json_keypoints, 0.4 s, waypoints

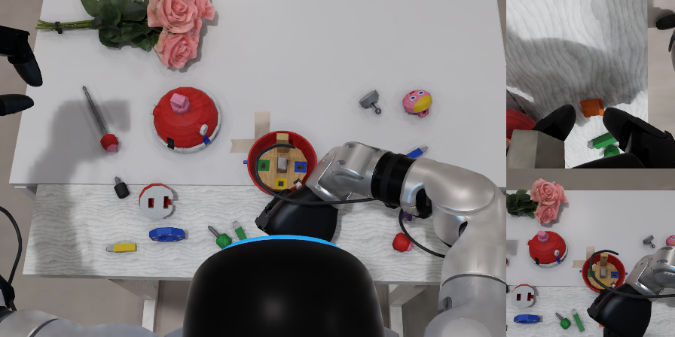R 201 -5 23, 13 26 -96, -96 29 -6, 26, tips -9 60 127, -13 94 124, -48 36 55. L 301 274 308, -4 -61 -79, 89 -38 24, 12, tips 16 76 122, 16 93 127, 51 47 52. Camera -1 2 845, 35 5 -93, -1 -100 -6
{"right": {"points": [184.8, -36.7, 137.3, 223.1, -11.9, 23.9, 178.9, 1.4, 21.3], "thumb": [-9.2, 60.0, 126.7], "index": [-13.3, 94.0, 123.9], "middle": [-47.5, 36.4, 55.3]}, "left": {"points": [305.5, 346.8, 403.1, 315.1, 268.0, 311.7, 286.3, 280.0, 303.9], "thumb": [16.0, 75.6, 121.6], "index": [16.3, 93.4, 126.6], "middle": [51.4, 46.8, 52.0]}}

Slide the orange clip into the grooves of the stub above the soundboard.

{"right": {"points": [183.6, -35.6, 127.4, 226.6, -11.0, 14.8, 174.7, 1.0, 10.3], "thumb": [-9.1, 60.5, 126.6], "index": [-13.3, 93.7, 123.8]}, "left": {"points": [305.6, 346.7, 403.0, 316.4, 267.4, 311.9, 285.1, 280.5, 303.5], "thumb": [15.9, 76.0, 121.4], "index": [16.2, 93.0, 126.4]}}
